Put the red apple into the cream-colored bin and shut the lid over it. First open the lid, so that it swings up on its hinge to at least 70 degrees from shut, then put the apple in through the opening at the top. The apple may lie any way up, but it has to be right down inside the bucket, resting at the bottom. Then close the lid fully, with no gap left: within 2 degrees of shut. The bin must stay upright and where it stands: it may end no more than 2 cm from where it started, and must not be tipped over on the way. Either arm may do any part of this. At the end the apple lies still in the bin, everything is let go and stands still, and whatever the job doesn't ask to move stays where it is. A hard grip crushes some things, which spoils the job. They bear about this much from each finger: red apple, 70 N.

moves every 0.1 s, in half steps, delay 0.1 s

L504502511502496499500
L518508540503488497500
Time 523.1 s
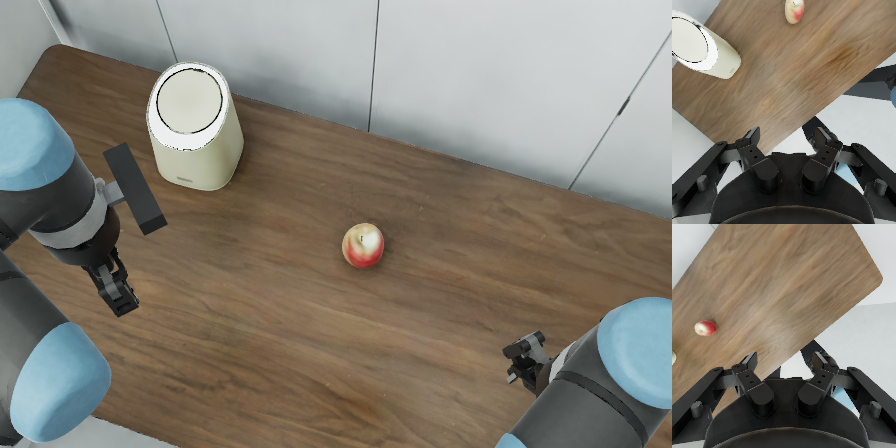C566 R553698283498600500549501413085 L435698324499600500549500413085

L533518584509476495500
L549532637512460492500
L557550692517446488500
L558570736522432484500
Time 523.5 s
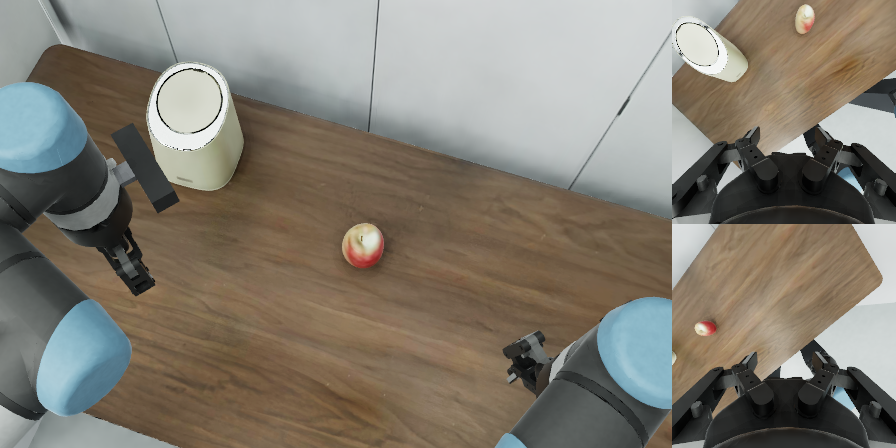C566 R553698283498600500549501413085 L439700332501600503557502418085

L541560695517444488500
L530576716520438485500
L515592729520434485500
L501610749523428481500
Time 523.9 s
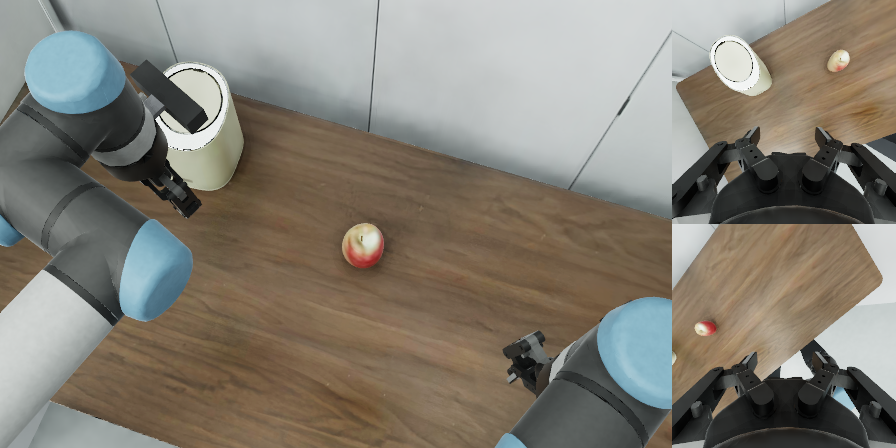C566 R553698283498600500549501413085 L445708358506599512576504435085

L494592699518442485500
L479598693518442485500
L469598675516446486500
L464596660514452487500
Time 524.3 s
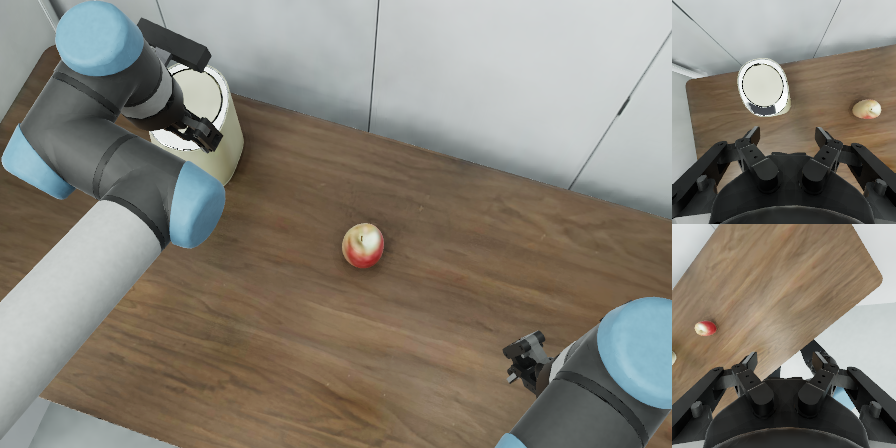C566 R553698283498600500549501413085 L445719384508597522590503457085

L466580628511460490500
L472558586508474493500
L481536551505484496500
L490520527502492499500
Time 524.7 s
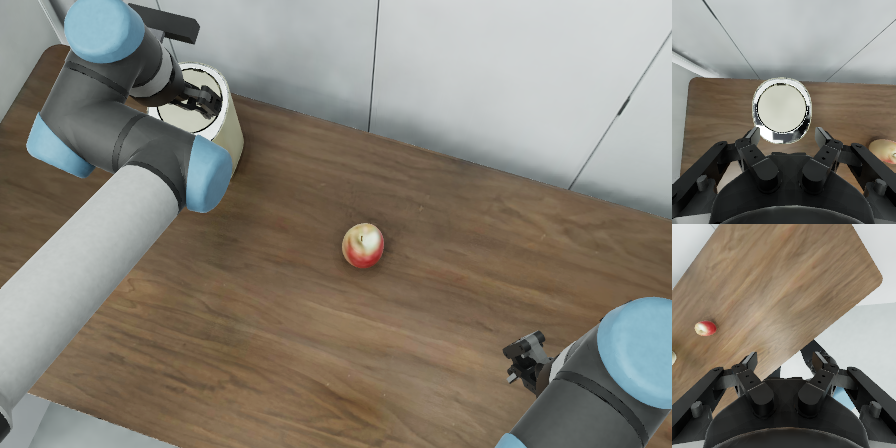C566 R553698283498600500549501413085 L441729400508595529596500473085

L494510513
L496506506
L497504503
L496504501
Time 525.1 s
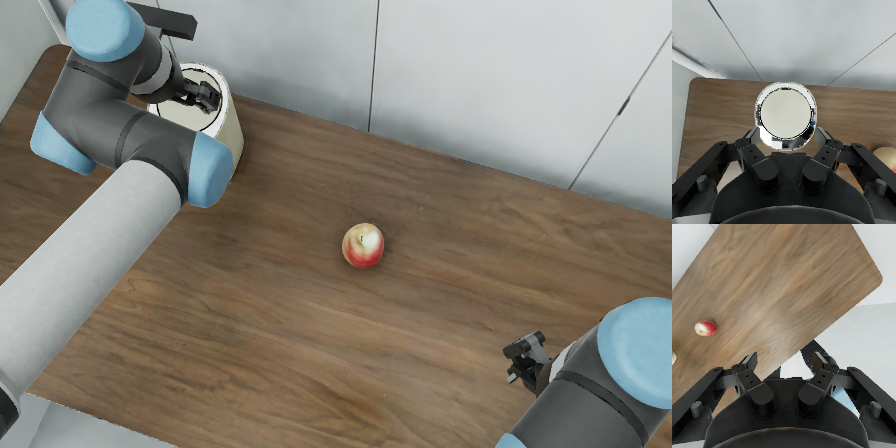C566 R553698283498600500549501413085 L440730403508595530597500475085

hold
hold
hold
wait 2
L499506498500502500460
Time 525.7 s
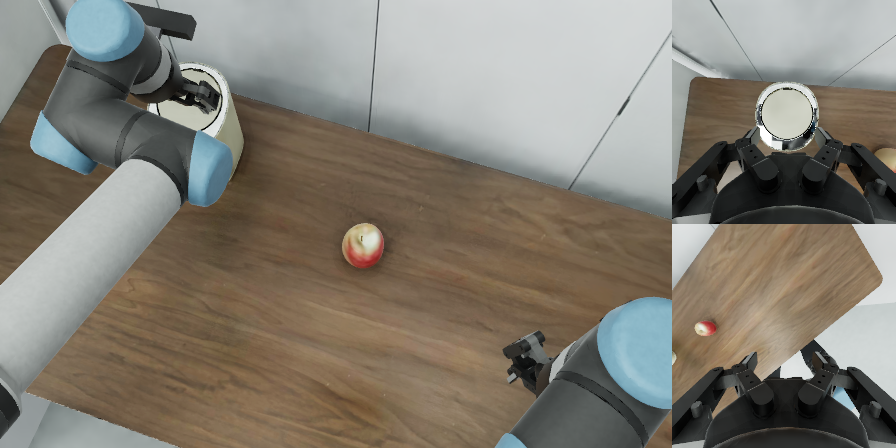C566 R553698283498600500549501413085 L440731403507595530597500476085

L499512498500506500460
L497518499500506500460
L497524499
L497528499500504500460
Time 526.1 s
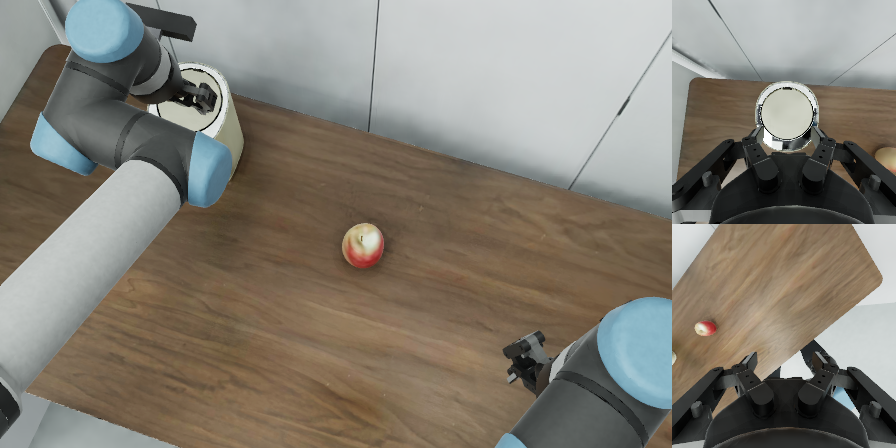C566 R553698283498600500549501413085 L440731403508595530597500474066

L497530499500502500460
L497530499500502500460
L499530498500502500460
L499530498499502498464
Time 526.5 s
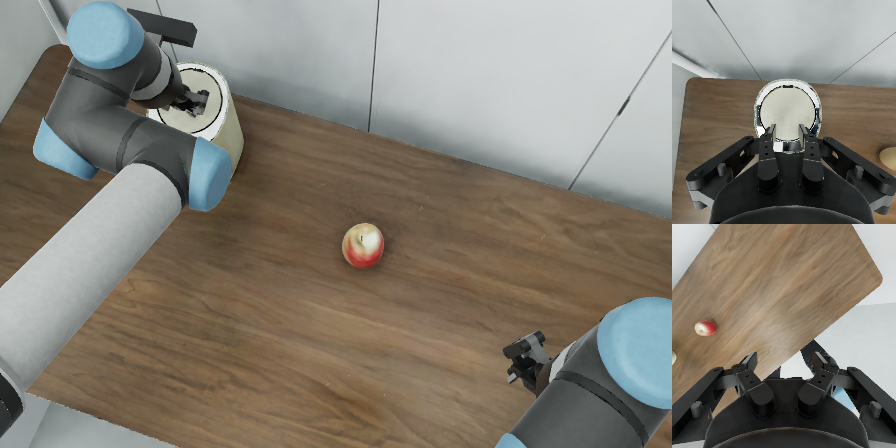C566 R553698283498600500549501413085 L440734403508595530596500473029

L499530498499500498478
L499528498499500498491
L499528498500500500495
L499524498
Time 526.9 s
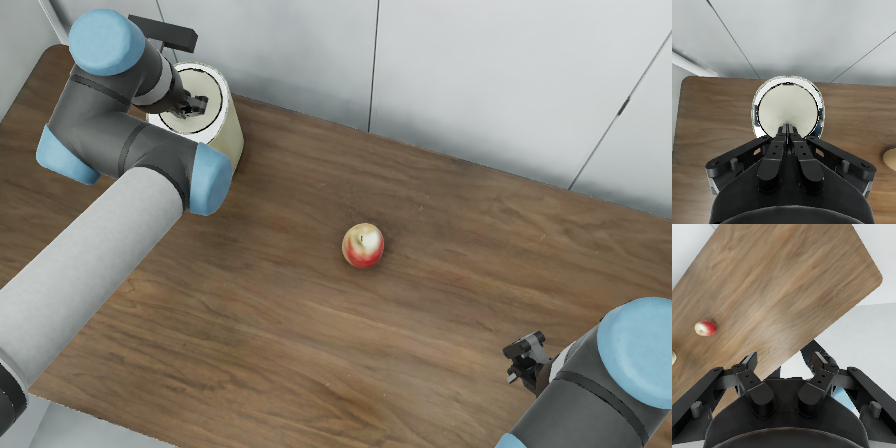C566 R553698283498600500549501413085 L439737403508595530596500473001

L499520498
L501518497
L501516497
L501514497
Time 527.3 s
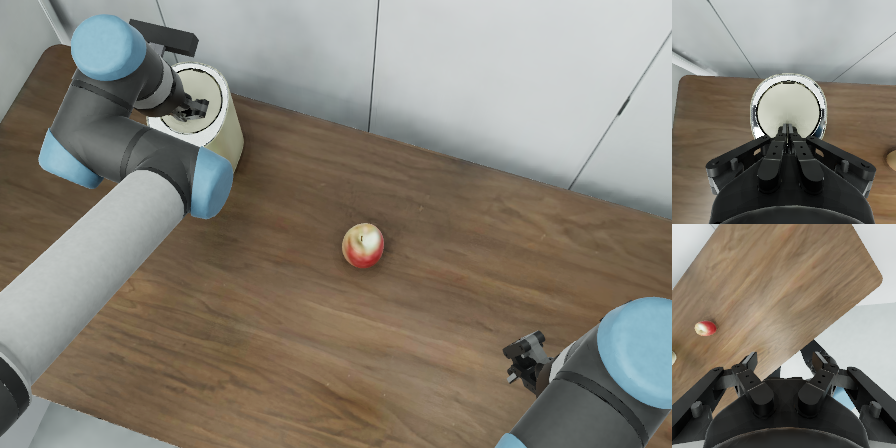C566 R553698283498600500549501413085 L439739403508595530596500473001

L501512496
L501512496
L501512496
L501512496
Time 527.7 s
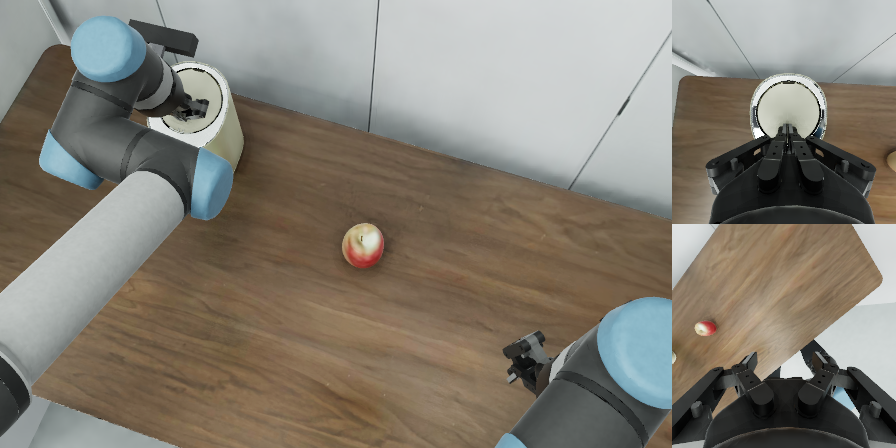C566 R553698283498600500549501413085 L439739403509595531596500473001

L501512496
L500500494498500501540
L499488492498500501540
L499482490496500501540
L496476482498502501540
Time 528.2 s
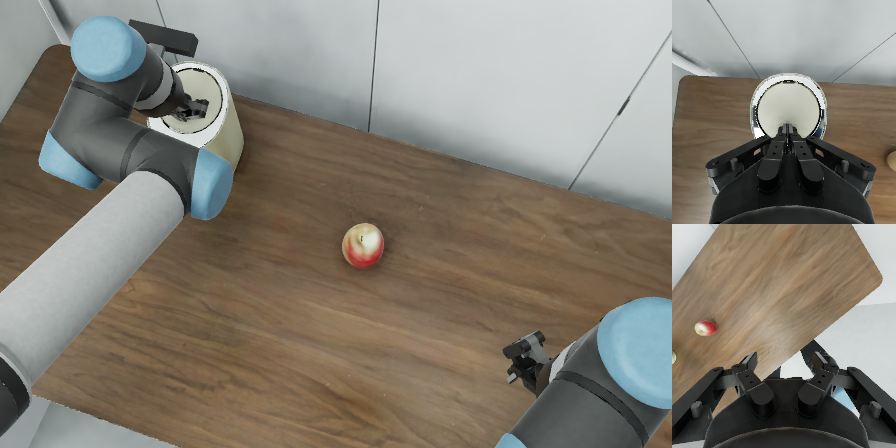C566 R553698283498600500549501413085 L439739403508595530596500473007

L495474474498502501540
L493476468500502500540
L494478464500500500540
L494482464500500500540
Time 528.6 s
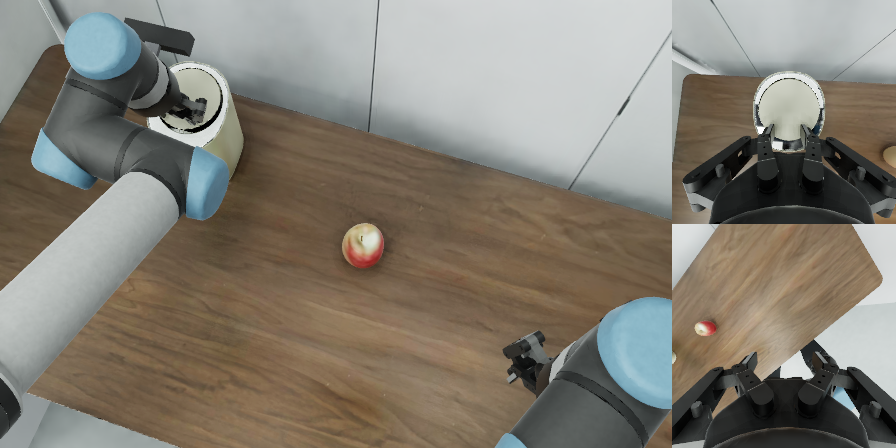C566 R553698283498600500549501413085 L438736401508595530596500473045

L495484466500500500536
L495486468500502500522
L497488472500502500508
L497490473
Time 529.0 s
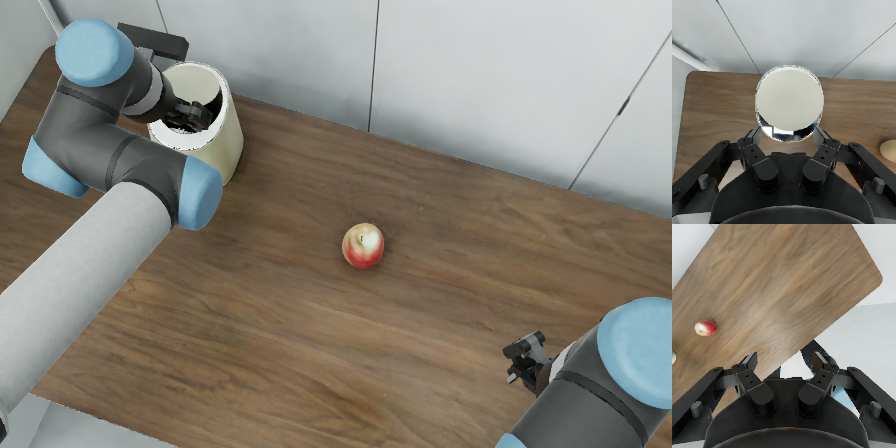C566 R553698283498600500549501413085 L437734397508595530596500473082

L498490475
L499492477
L499492477
L499492479
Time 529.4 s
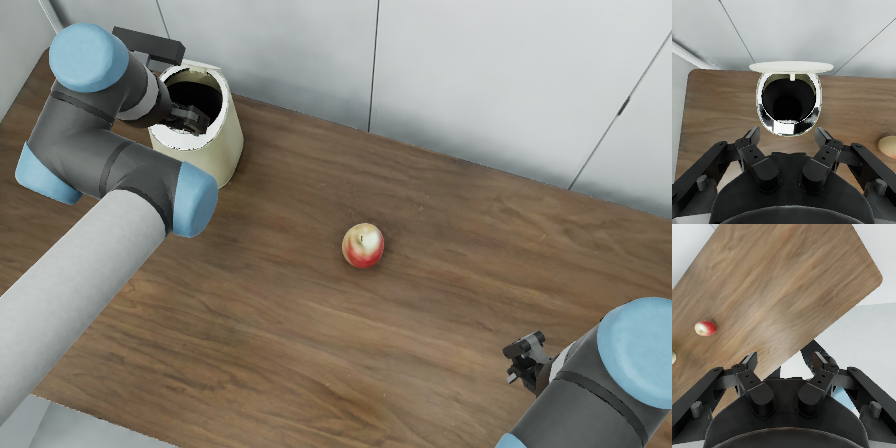C566 R553698283498600500549501413085 L437733395508595530596500473085

L498494482
L499494484
L499496485
L499486484
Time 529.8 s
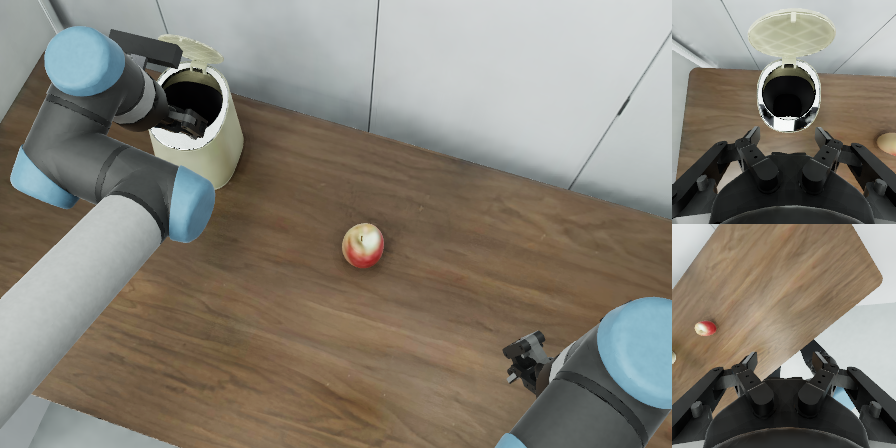C566 R553698283498600500549501413085 L436732393508595530596500473085

L500476483
L501478485
L502482489
L502488493
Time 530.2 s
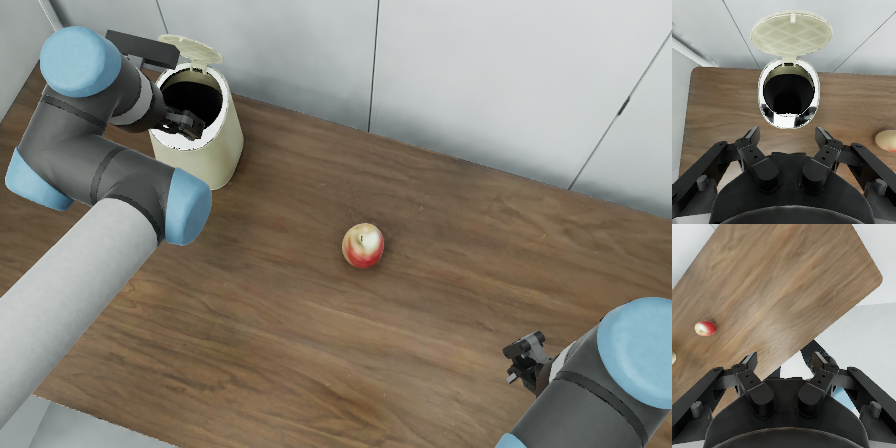C566 R553698283498600500549501413085 L436730391508595530596500473085

L502492495
L503494497
L503494497
L504496499
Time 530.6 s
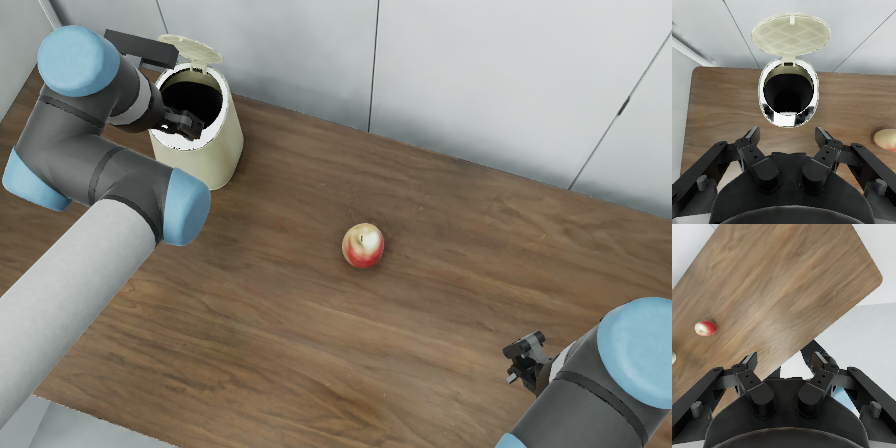C566 R553698283498600500549501413085 L436729391508595530596500473085

L504498499
hold
hold
hold
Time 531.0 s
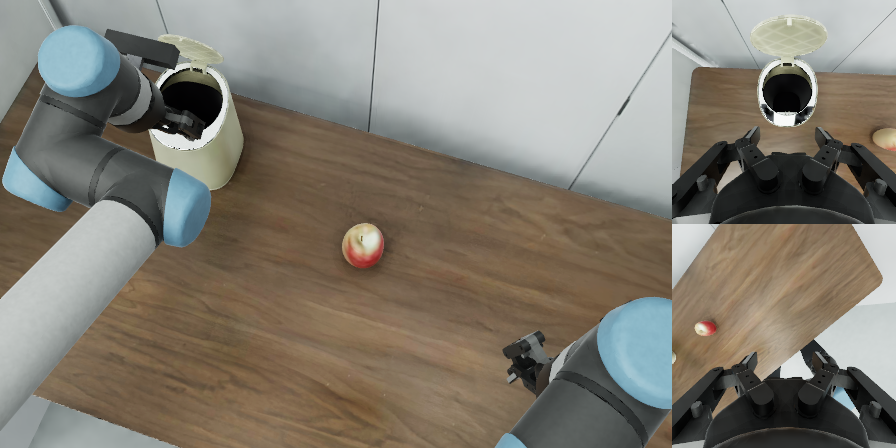C566 R553698283498600500549501413085 L436729391508595530596500473085

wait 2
L516506499
L566522490498500501500
L636544472
L714572446496498501500
L688564450
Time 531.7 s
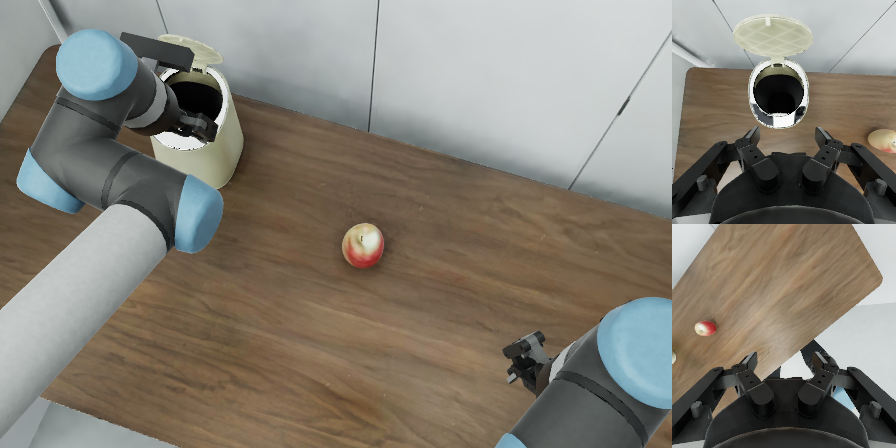C566 R553698283498600500549501413085 L444731390509595530596500473085

L733580420
L762592389
L712576404
L730584375
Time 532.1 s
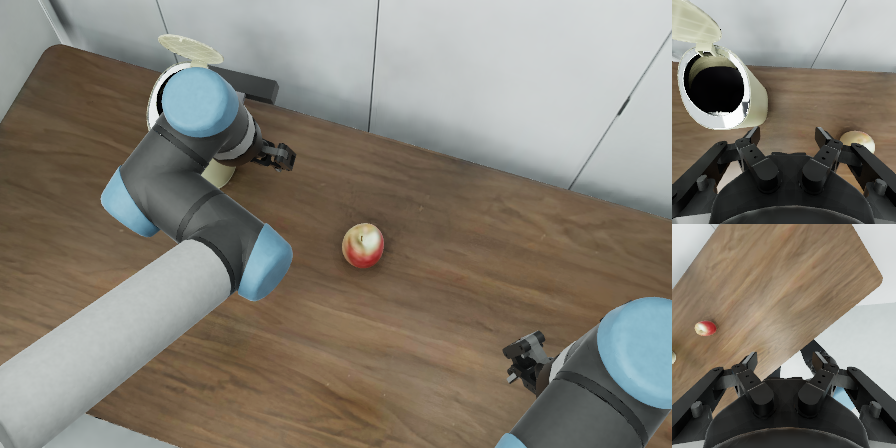C566 R553698283498600500549501413085 L471739381508595529596500473085

L664564404
L672568384
L662566379502502499500
L638558389
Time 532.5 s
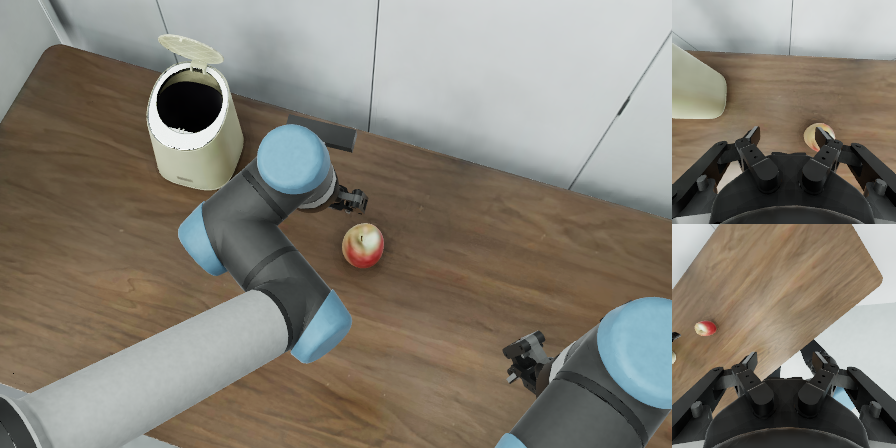C566 R553698283498600500549501413085 L495747368508595529596500473085

L599544418
L558530446
L528518471
L512512485
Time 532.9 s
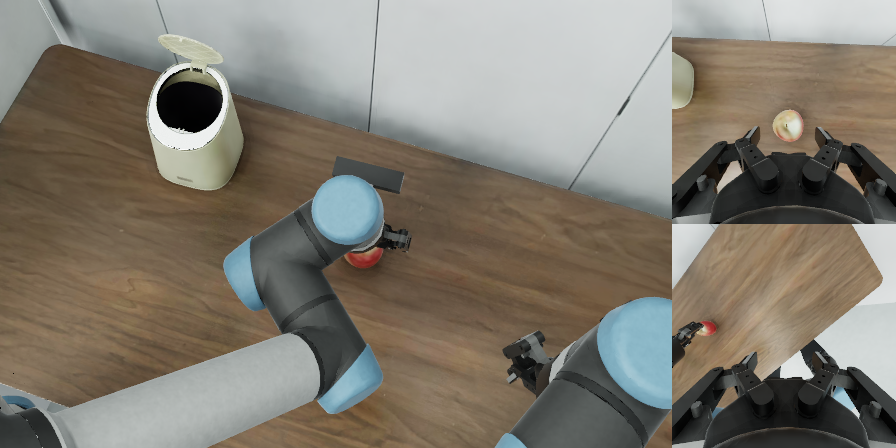C566 R553698283498600500549501413085 L509752358509595530596499473085

L504510492
L501508496
L499508498
L498506501
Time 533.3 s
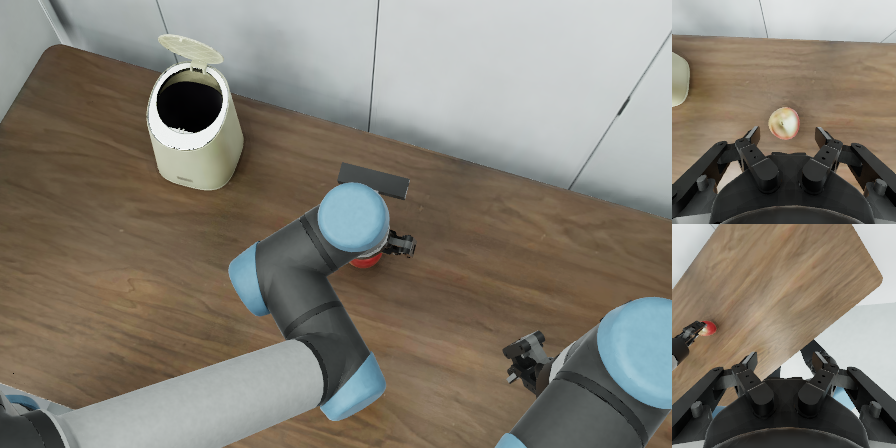C566 R553698283498600500549501413085 L510753356509595530596500473085

hold
hold
hold
hold
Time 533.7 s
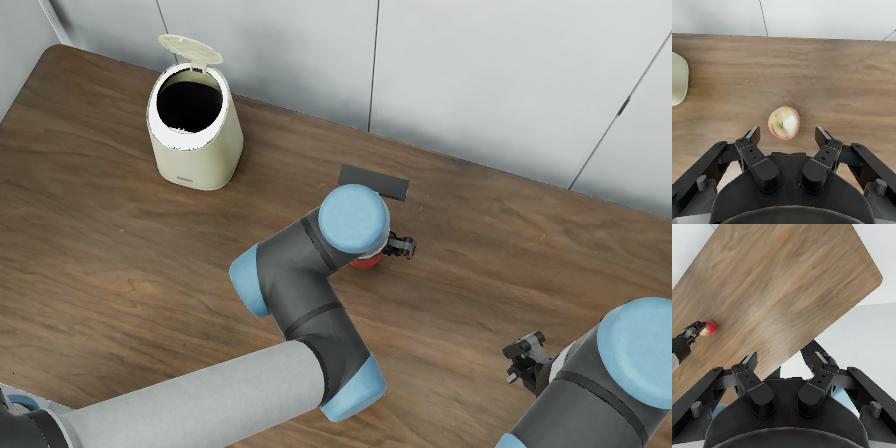C566 R553698283498600500549501413085 L510754356509595530596500473085

hold
L499508503
L498520505
L496532508
L497540510
L495546510
L497542510
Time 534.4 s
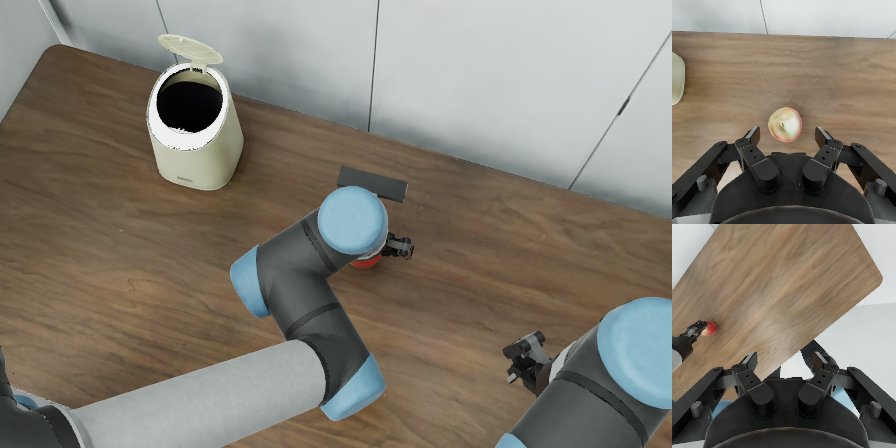C566 R553698283498600500549501413085 L510757357509595530596500473085

L498542511
L499544511
L502544512
L502544512
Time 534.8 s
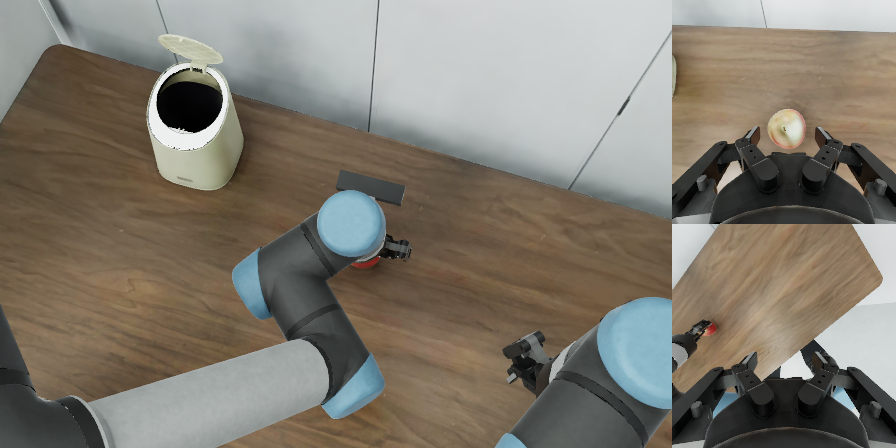C566 R553698283498600500549501413085 L509762358509595530596500473085

L502540512
L502536512
L503528508
L502520506
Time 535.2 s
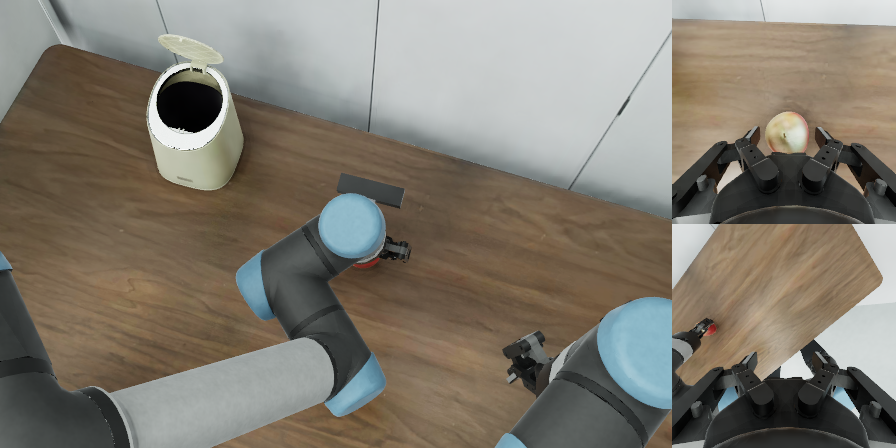C566 R553698283498600500549501413085 L510767360509595530596500473085

L501510502500500500460
L500500500500500500460
L499496498500500500460
L499494498
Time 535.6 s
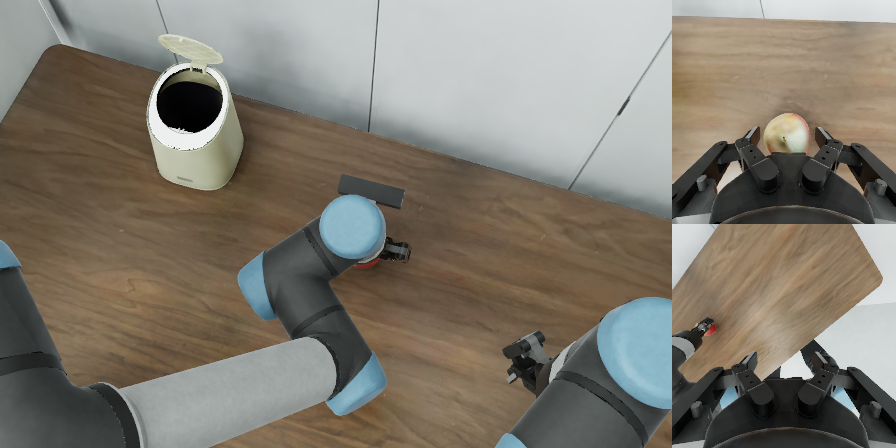C566 R553698283498600500549501413085 L510769360509595530596500473079

L499492498500500500460
L499492496500500500460
L499492498500500500460
L499492498500500500460
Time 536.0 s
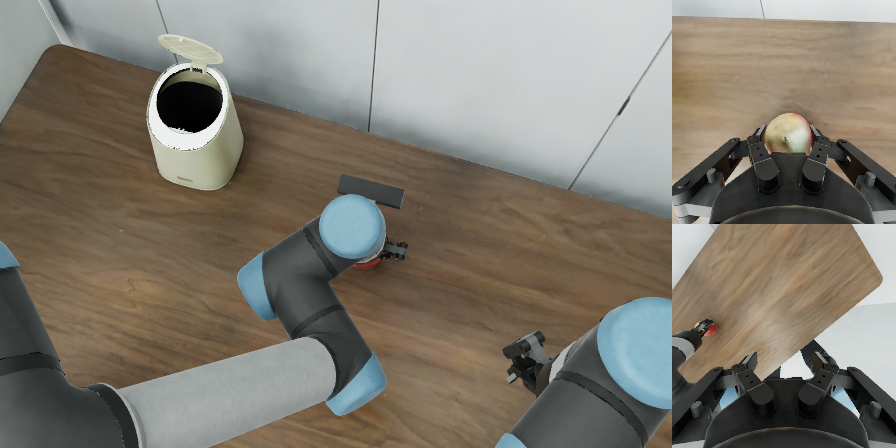C566 R553698283498600500549501413085 L510768360508595530596500473062

L499480496
L500470494
L500458494
L502452493
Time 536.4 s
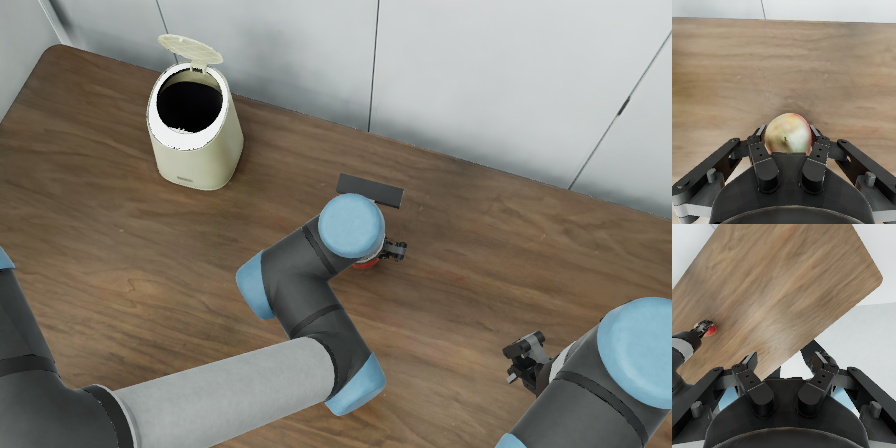C566 R553698283498600500549501413085 L509767360508595529596500473062

L502446493
L504446492
L504456492
L504466494
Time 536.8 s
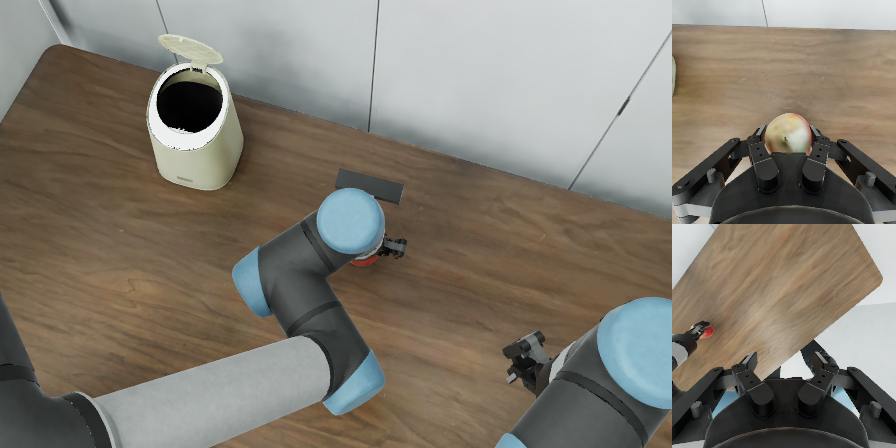C566 R553698283498600500549501413085 L509762359508595529596500473062

L505478496
L506484498
L506488498
L504490501
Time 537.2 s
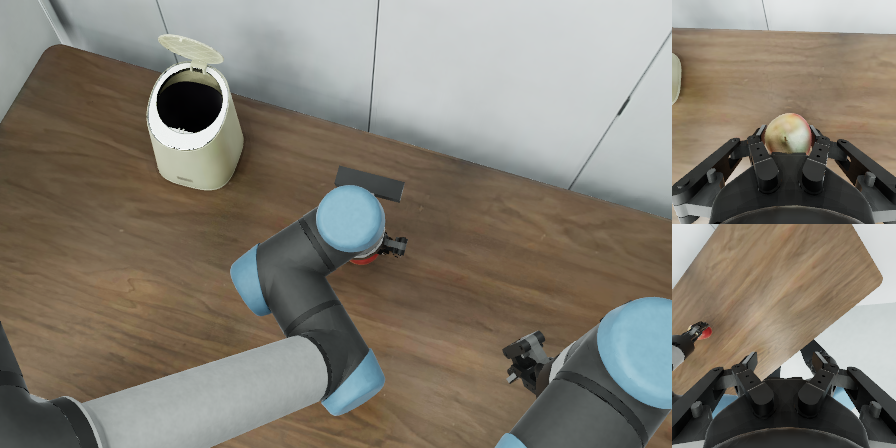C566 R553698283498600500549501413085 L509760359508595529596500473062

L504492501
L504494501
L502496499
hold
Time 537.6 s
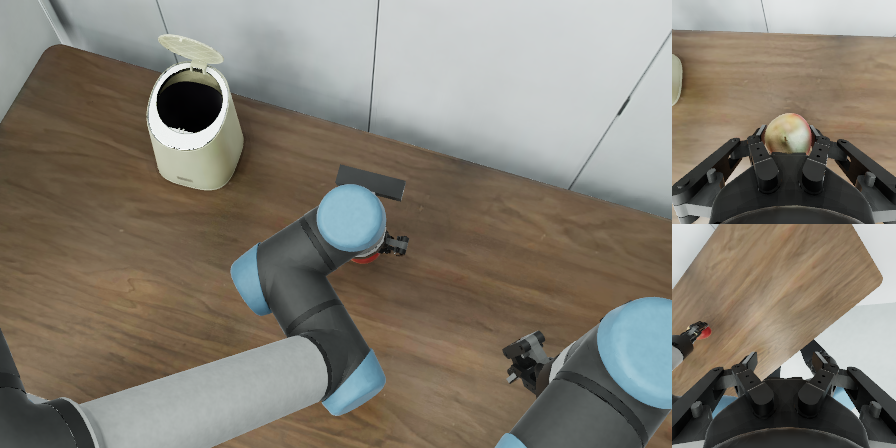C566 R553698283498600500549501413085 L509759359508595530596500473062

hold
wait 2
L488494515
L457474553
L409442605498500501490
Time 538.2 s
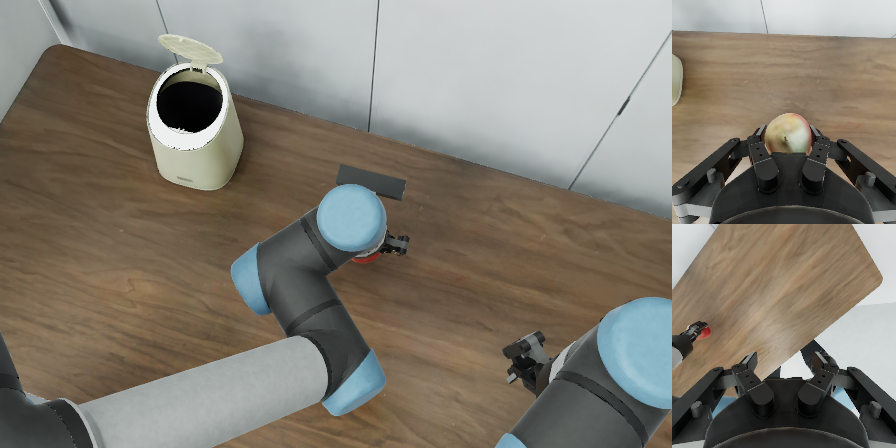C566 R553698283498600500549501413085 L509758359509595530596500473062

L347404658
L361414638
L310388662498498501490
L351414621
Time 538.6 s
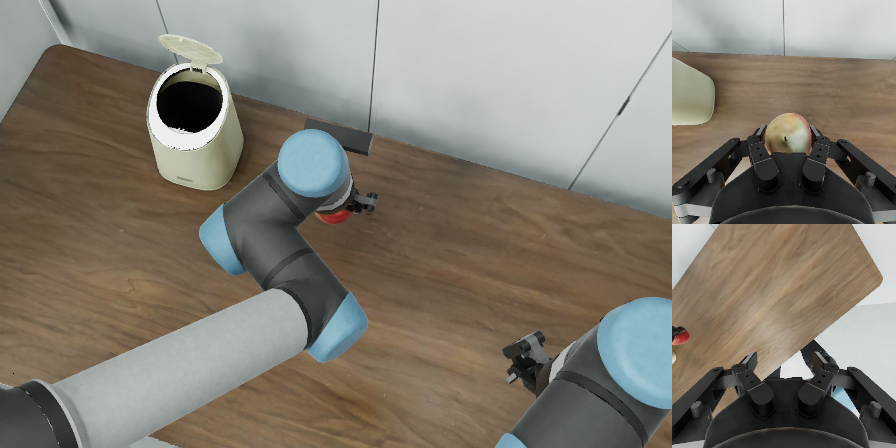C566 R553698283498600500549501413085 L496750374508595529596500473062

L301390636
L342414601
L295392612
L266380608
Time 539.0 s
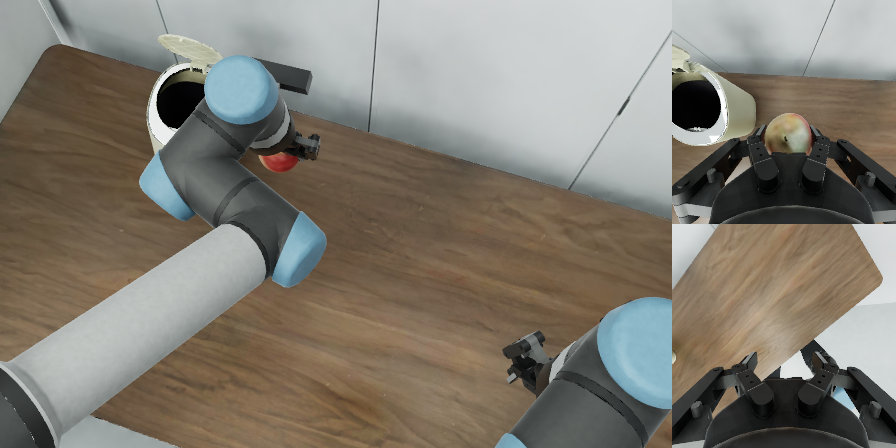C566 R553698283498600500549501413085 L475738389508595529596500473062

L307400583
L305402571502502499490
L344422549
L389444534
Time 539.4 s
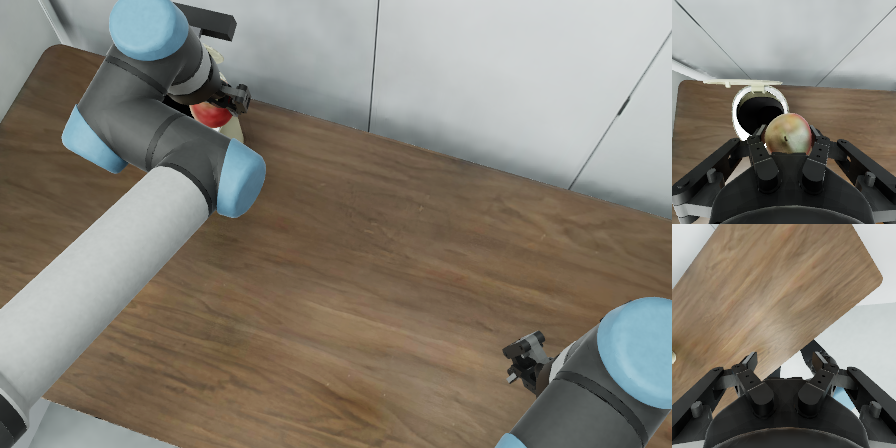C566 R553698283498600500549501413085 L451725400508595529596500473062

L429464520
L460480512
L479490505
L488496502
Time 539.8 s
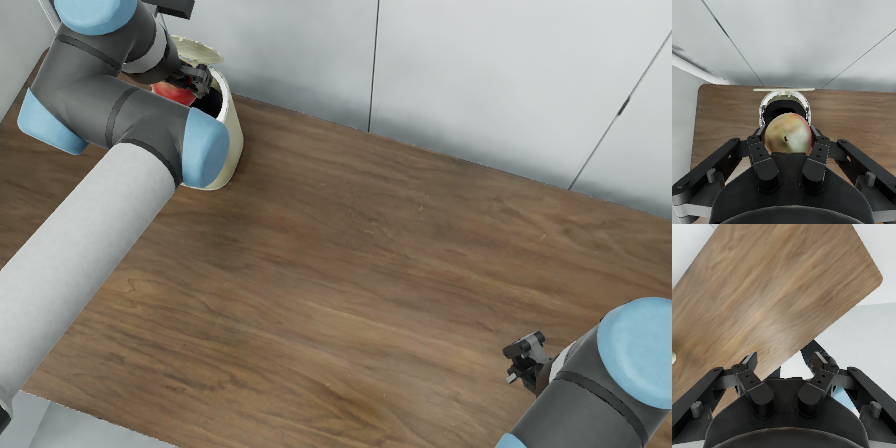C566 R553698283498600500549501413085 L441720403508595529596500473062

L494498502
hold
hold
hold
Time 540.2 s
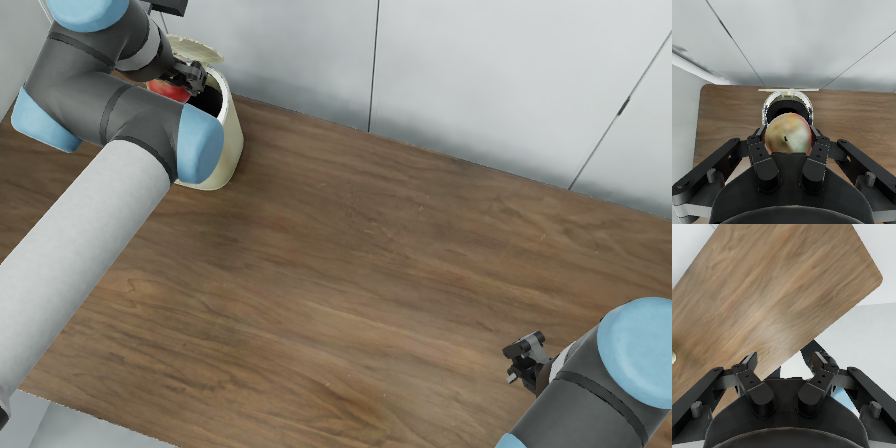C566 R553698283498600500549501413085 L439719404508595529596500473062

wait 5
L503514503
L503524508
L503536509
L504544511
L502548512
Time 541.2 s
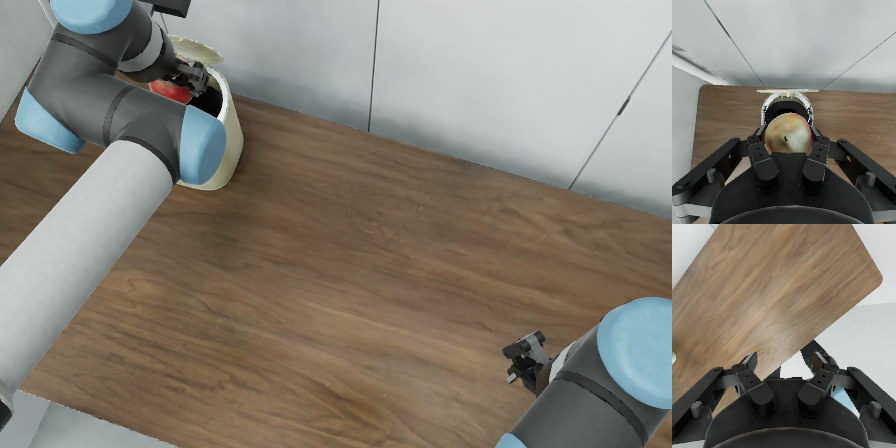C566 R553698283498600500549501413085 L440721404508595530596500473062

L502548512
L502550512
L503550514
L501550515
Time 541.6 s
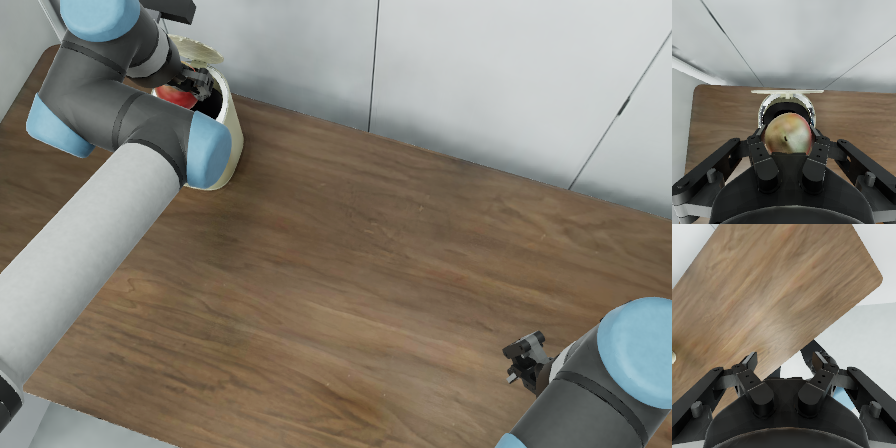C566 R553698283498600500549501413085 L441726406508595530596500473062

L500548513
L500546513
L499542511
L499538509
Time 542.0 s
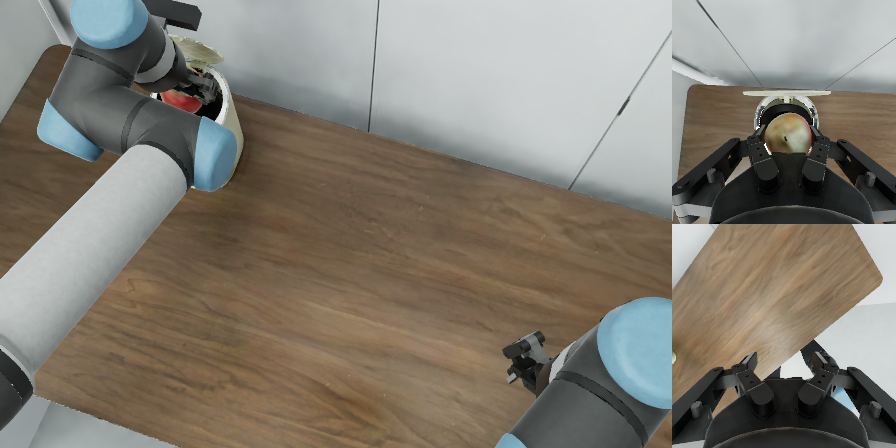C566 R553698283498600500549501413085 L441732408508595530596500473062

L498532507
L496530506
L496528506
L496528506
